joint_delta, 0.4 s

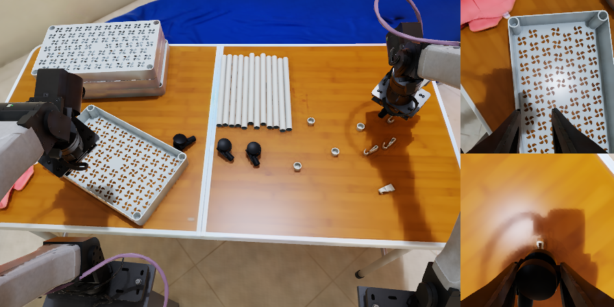R joints 5 120 84 -38 16 42, 456 -315 50, 29 -25 -92, -63 -78 1, 38. L joints 5 63 43 -51 -22 -53, 220 391 137, 27 39 -88, 87 -49 5, 27. Camera -73 2 704, 49 9 -87, 10 -99 -5

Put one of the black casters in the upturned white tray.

R591421414546483457462 L483534527515489524499
